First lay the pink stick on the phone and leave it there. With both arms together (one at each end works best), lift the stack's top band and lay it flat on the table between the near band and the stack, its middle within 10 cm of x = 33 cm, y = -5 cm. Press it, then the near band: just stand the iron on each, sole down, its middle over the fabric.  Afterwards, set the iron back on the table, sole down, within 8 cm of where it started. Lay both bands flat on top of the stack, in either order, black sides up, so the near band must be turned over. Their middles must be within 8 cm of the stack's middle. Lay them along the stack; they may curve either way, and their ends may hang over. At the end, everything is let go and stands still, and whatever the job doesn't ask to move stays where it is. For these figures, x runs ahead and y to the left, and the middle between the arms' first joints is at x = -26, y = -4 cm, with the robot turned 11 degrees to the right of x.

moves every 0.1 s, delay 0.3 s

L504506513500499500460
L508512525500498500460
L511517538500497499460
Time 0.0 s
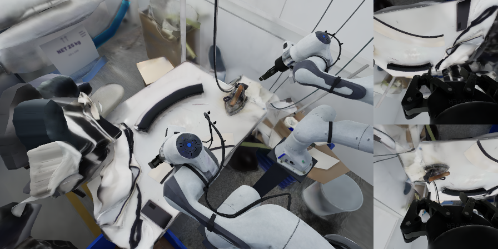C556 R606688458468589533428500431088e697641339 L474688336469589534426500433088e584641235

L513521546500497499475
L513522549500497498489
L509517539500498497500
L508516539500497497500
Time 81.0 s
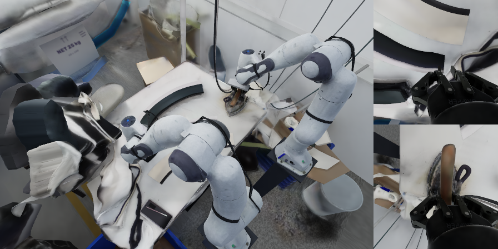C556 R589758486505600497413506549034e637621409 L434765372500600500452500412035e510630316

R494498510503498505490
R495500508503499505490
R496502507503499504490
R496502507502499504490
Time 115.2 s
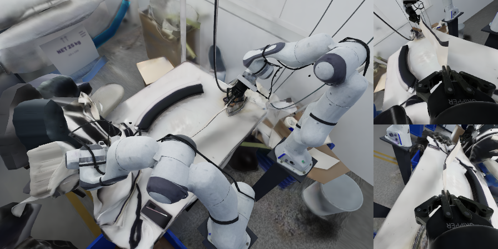C556 R560736445440560446422470554008e644617402 L440735364573555541524535410008e489640305

R473477524484518502492 L497483513489478483492
R473478525485519501492 L498485513488477484492
R473478525486519500492 L498488513488476486492
R474479525488520499492 L499490514487475488492
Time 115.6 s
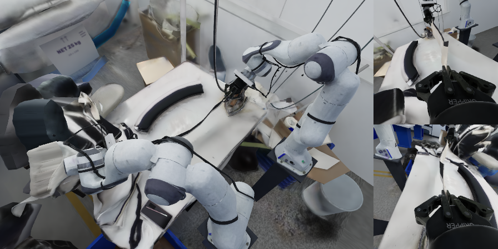C556 R556734452433553448432484571008e639619405 L437732369571548552547523415008e487642304

R474481527490521498492 L501490514486475489492
R474483527491521496492 L504487514485474491492
R473483525492521495492 L506485514485474492492
R472483523494521494492 L508485514485474494492
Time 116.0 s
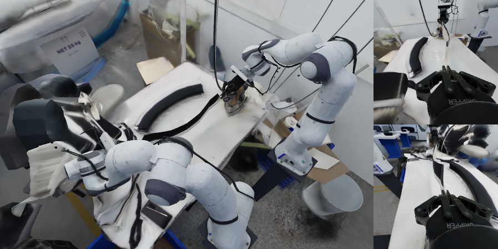C556 R552733459427550454446499584008e637620407 L433733374564545563567507426008e488641304

R471482521495521493492 L509485513485474494492
R472481520496520492492 L509486513484475495492
R472479519497520492492 L509486512483475496492
R473478519498519491492 L508487513483475498492
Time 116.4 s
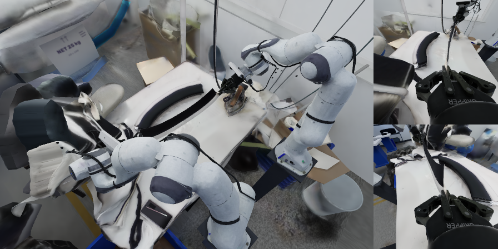C556 R550734468425556466466511593008e636620407 L430733379551550570583494444008e493636304

R475478518499518490492 L508487514483476499492
R477479518500517488492 L508488514483477499492
R477480519500516486492 L507489513482478500492
R476482520501514485492 L506491512480479501492
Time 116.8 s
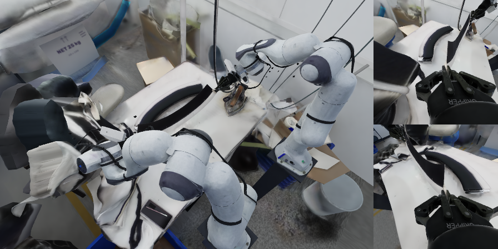C556 R545736476428566479489518598008e634620405 L429734385535562570593486467008e502631305

R475485521502513484492 L505493512478481502492
R474489525502512483492 L503493514478483503492
R472494528503512482492 L501494516477484504492
R471497534503511481492 L496495521477485505492
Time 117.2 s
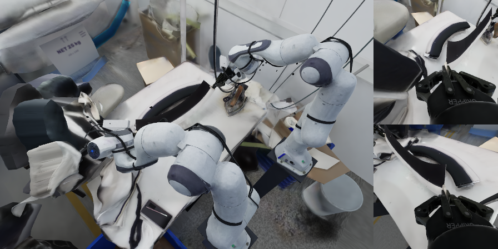C556 R542734483440579491509519598008e632621404 L427734392519575564598483490008e509627307

R470499539504510480492 L491495526476486506492
R468501542503507481492 L485499533478489506492
R467502543502505482492 L479505538479491506492
R468501542501503485492 L476510538481493505492
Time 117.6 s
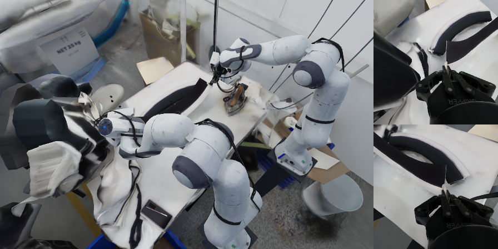C556 R538735492459591499526512596008e625624405 L427735398507588547599487509008e513627312

R469504542501502487492 L474515538483494504492
R469505542501501489492 L473516537484495503492
R470507543500501490492 L473516537485496503492
R475502533500500493492 L477509528488497503492
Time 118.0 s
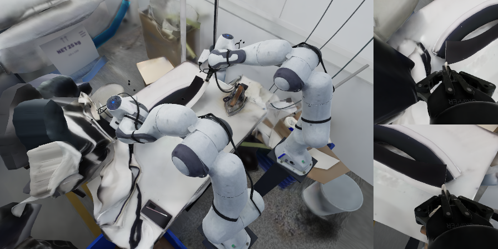C556 R533739504478597504534504594008e611633409 L424737410500595530598495518008e512633321

R475504532500500494492 L478511527489497503492
R474507530500499495492 L479514527489497504492
R472508530500499495492 L479516527488497504492
R474505524500499497492 L481512522490497504492
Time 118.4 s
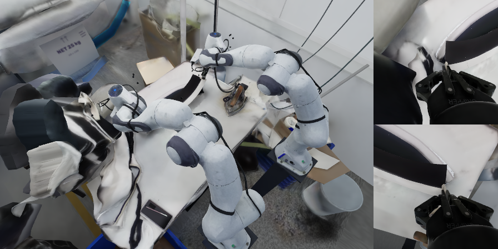C556 R529745515489599505536499593008e600647417 L419744421499598520598497520008e507645332

R477508517 L483514515492498504492
R480507509 L485514506494498504492
R482505503499498501492 L487512500494497503492
R483500500 L488508496495497503492
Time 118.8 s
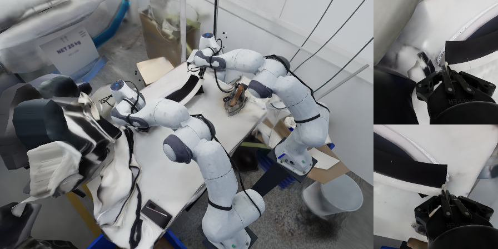C556 R526752524496600506537496593008e596659424 L416751429498599514598499520008e503657339

R484493498499499503492 L489501495496497503492
R485491498499499503492 L490498495496497503492
R486490497499499503492 L491496495497497503492
R486491497499499503492 L491497495497498503492
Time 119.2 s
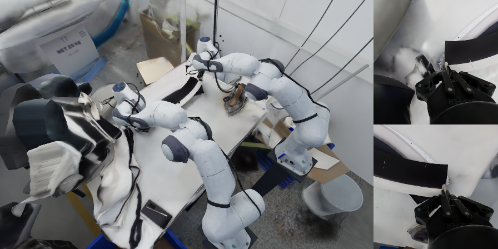C556 R525760526499600506536495593008e594666427 L415759431498599512598500520008e500665342

R486493497499499503492 L491498496497498503492
R486495497499499503492 L490499496497498503492
R486495498500499504492 L490499497498498504492
R486492499500499504492 L489497497498498504492
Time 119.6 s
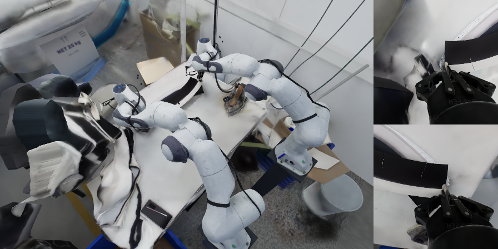C556 R524762526499600505536495593009e594668428 L415761431498599511598500521008e500666343

R486491500500499504492 L490494497498498504492
R486491500500499504492 L490491496498498503492
R486491500500499504492 L490491496498498503492
R486490500500499504492 L490491496498498503492
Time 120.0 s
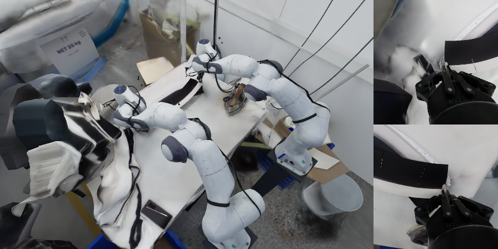C556 R524763526500600505536496593009e593668428 L415764431498599510598500520008e500667343

R486490500500499504492 L490491496498497503492
R487491499500499504492 L491492496498498503492
R490492499500499503492 L494493497498498503492
R493493499 L497496498
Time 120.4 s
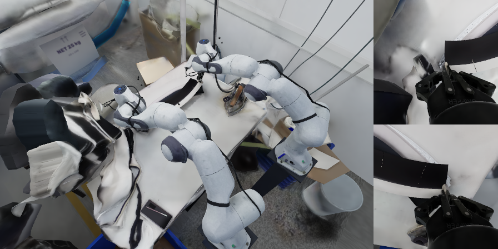C556 R524763526499600505536496593009e593668428 L415763431498599510598500521008e500667343

R497495500 L500498498
R499497500 L502499499
L503499500
L503500500
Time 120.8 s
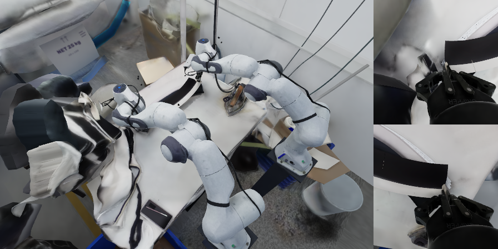C556 R521762526497600505536496593009e594669428 L412762430495599509597503523008e499667343

R501499499 L503500500
R501499498 L502500499
R501499498 L502500499
R501499498 L502501499
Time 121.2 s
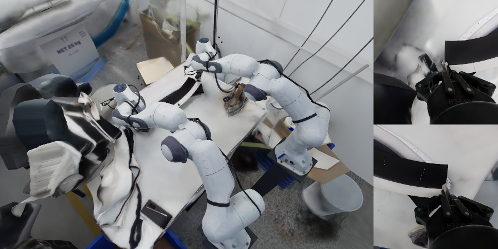C556 R521761526496600505536497593009e594669428 L412761430494599509597504523008e500667343

R501499498 L502501499
R501499498 L502501499
R501499498
R501499498
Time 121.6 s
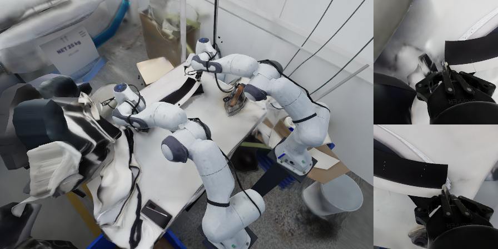C556 R521761526496600505536497593009e594669428 L412761430494599509597504523008e500667343

R501499498
R501499498
R501499498
R501499498
R501499498
R500499498500500500523 L500499500500500499523
R500499498500500500523 L500499500500500499523
R500499498500500500523 L500499500500500500523
R500500498500500500511 L500498501501500500512
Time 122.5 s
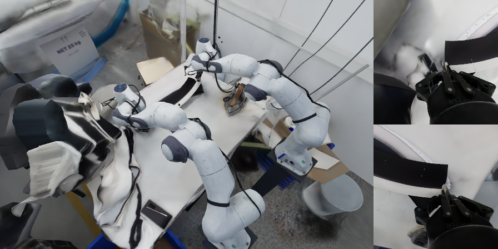C556 R521761526496600505535497593008e594669428 L412762430494600508597504523008e500667343

R500500498
R500501498
hold
hold
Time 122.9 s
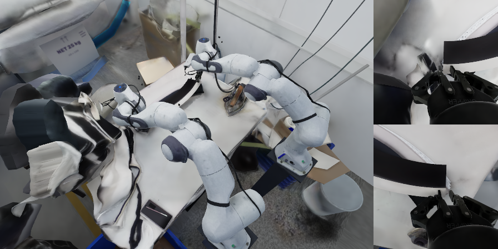C556 R521761526496600505535497593031e594669428 L413762429495600508597503523031e500667343

hold
hold
hold
R500486499 L501487499
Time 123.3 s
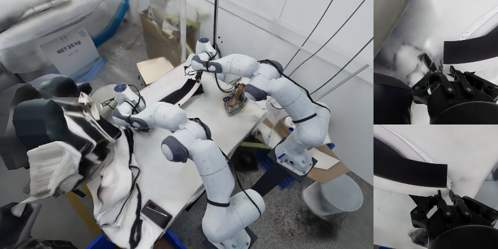C556 R521761526496600505535497594031e594668428 L413762429495600508597503523031e500667343

R501473498 L503475497
R504457484 L513459492
R509447470 L523448486
R513448452 L537448480
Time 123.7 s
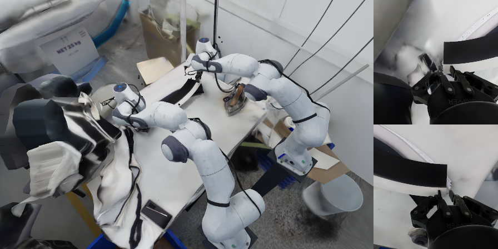C556 R521760526496600505535497593031e594667427 L412760430494599509597504523031e500666343

R518452439 L547452474497501499500
R521458432 L554458471496501499500
R522462431 L555462469497500499500
R522464433 L554464470
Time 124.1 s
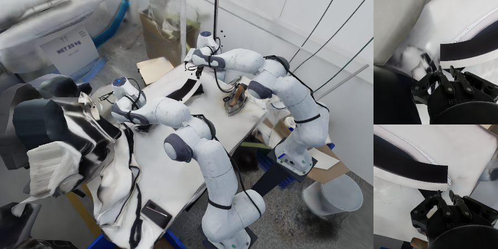C556 R521746519494600505535497594031e596656421 L416746429494599512597504523031e505656340

R521464435 L551465470
R517475456 L536476477
R511485476 L521487483
R507493494503502500500 L508497490
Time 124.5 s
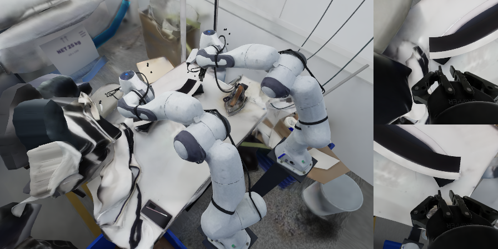C556 R525733499495600503534498594031e603639407 L431733423495599510597502522031e515641333

R504498506504502499500 L500502494
R502499510504502498500 L497504497
R499498509504502498500 L497502499
R497497508504502499500 L498500501
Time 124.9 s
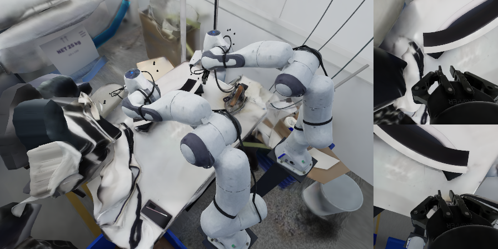C556 R529729488494600501534501594031e611631401 L439728419497599510597501522031e520633327

R496497505 L498499501
R496498503
R497498501
R498499501
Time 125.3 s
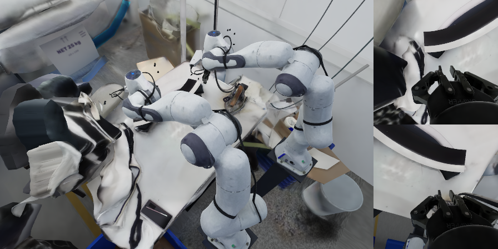C556 R530729490496600504536497593031e611631401 L439729418495599509597503522031e520633326

hold
hold
hold
hold
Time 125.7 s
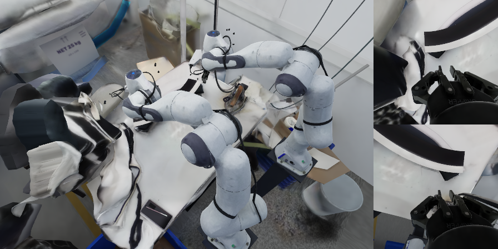C556 R529728490495600506536496593031e611631401 L438729418495599509597503523031e520633327

hold
hold
hold
hold
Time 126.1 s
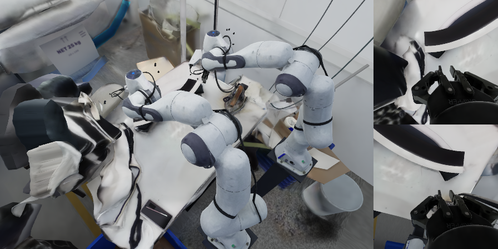C556 R529728490495600506536496593031e611631401 L438729418495599509597503523031e520633327

hold
hold
hold
hold
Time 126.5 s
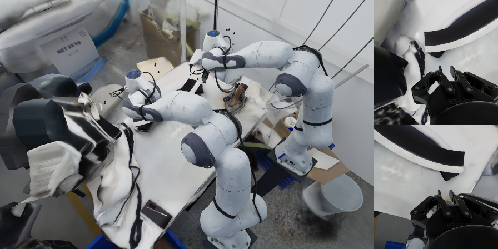C556 R529728490495600506536496593031e611631401 L438729418495599509597503523031e520633327

hold
hold
hold
hold
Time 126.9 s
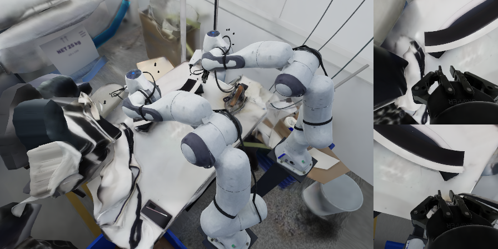C556 R529728491496600506536496593031e610631401 L438728418494599509597503523031e520633327

done
